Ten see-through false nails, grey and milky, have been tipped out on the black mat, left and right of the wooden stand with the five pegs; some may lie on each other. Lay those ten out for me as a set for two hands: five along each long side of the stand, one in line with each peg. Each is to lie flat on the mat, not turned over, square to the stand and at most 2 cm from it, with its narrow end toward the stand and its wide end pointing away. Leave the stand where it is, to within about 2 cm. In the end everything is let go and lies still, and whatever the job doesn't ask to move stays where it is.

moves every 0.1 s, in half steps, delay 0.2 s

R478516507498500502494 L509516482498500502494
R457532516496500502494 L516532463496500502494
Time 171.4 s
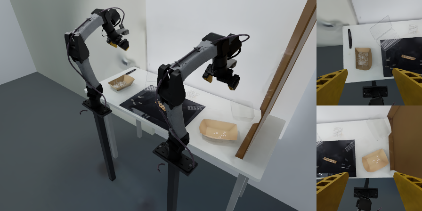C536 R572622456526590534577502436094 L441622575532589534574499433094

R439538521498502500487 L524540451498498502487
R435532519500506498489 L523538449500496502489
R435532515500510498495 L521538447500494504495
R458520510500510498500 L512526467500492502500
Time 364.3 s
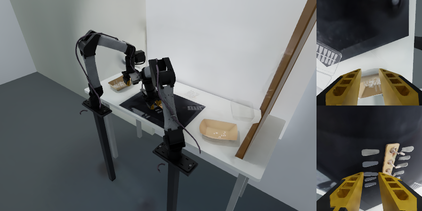C536 R496693512519598509583479551030 L455676552498600499414498449035

hold
R502500498498500500514
R502500498498500500506
hold
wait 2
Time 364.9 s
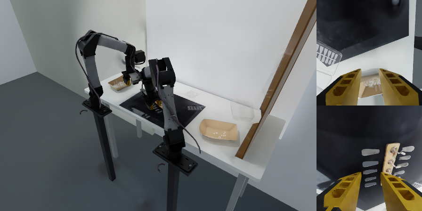C536 R496693512519598509583479551038 L455676552498600499414498449035

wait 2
R497478512504500502500
R493454524510500502500
R491436526510500503500
R493424526512500503500
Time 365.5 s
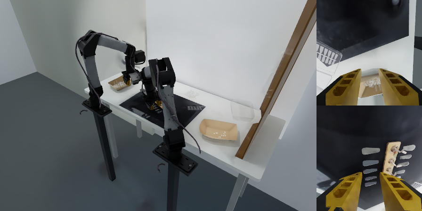C536 R496692511520598507583480551036 L455676552498600499414498449035

R509412518508500506500
R521400515506500510500
R527386519509498516500
R531378520511498517500
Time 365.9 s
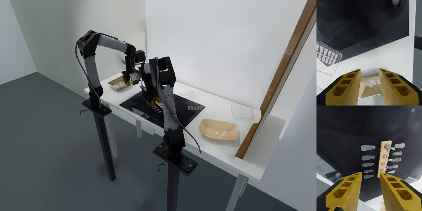C536 R496686512520598504583481552036 L455676552498600499414498449035

R531404516509496520500
R527436515507494520500
R524462509505494518500
R518468505505494516500
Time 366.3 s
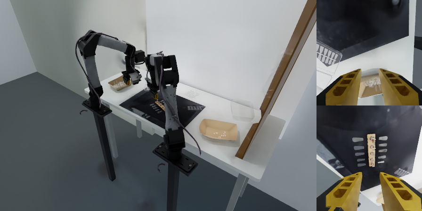C536 R503674513515599502586486550036 L455676552498600499414498449035

R512468505505494514500
R506468506506494510500
R500474504507494512500
R496478504505494514500
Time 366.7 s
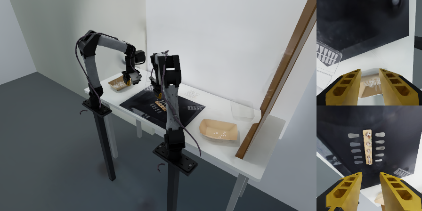C536 R507674512510600499586492550036 L455676552498600499414498449035

R496484498499496516500
R496488498497496516500
R494488502501496514500
R492488508504496510500
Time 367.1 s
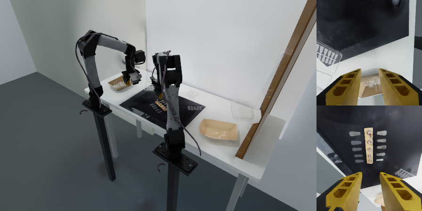C536 R508674511505600496586498551036 L455676552498600499414498449035

R494488508504498506500
R494488508504498506500
R496488508504498504500
R496488508504498504500
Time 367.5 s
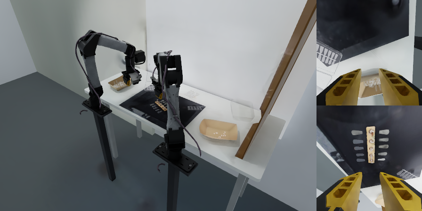C536 R508674511502600495586501551036 L455676552498600499414498449035

R496488508504498504500
R497488510504498504500
R497488510504498504500
R497488510504498504500
R497490510504498504500
R497490510504498504500
R496492508
R498494506
R498494506
R498494506
R498494506
R498494506
R498494506
R498494506
R500496504
R500498502
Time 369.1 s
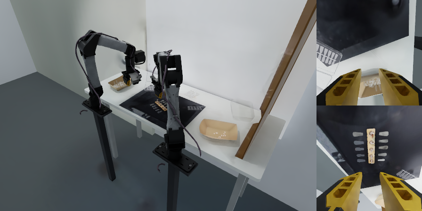C536 R507673511501600496586501552036 L455676552498600499414498449035

hold
hold
hold
hold
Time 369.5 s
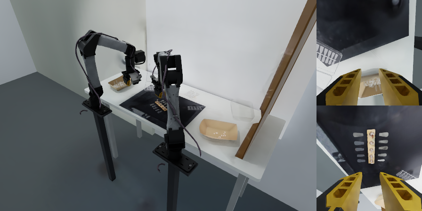C536 R507673512500600496585502552036 L455676552498600499414498449035

hold
hold
hold
hold
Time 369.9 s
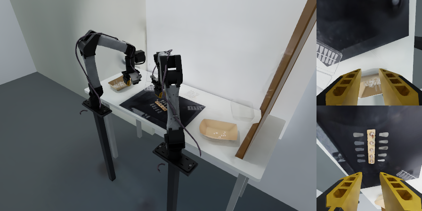C536 R507673512500600496585502552036 L455676552498600499414498449035

hold
hold
hold
hold
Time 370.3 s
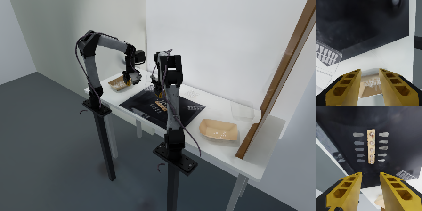C536 R507673512500600496585502552036 L455676552498600499414498449035

hold
hold
hold
hold
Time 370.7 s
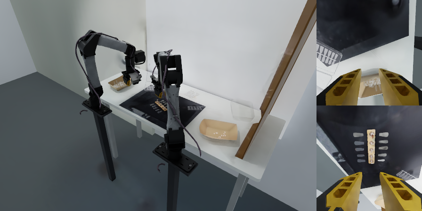C536 R507673512500600496585502552036 L455676552498600499414498449035

done
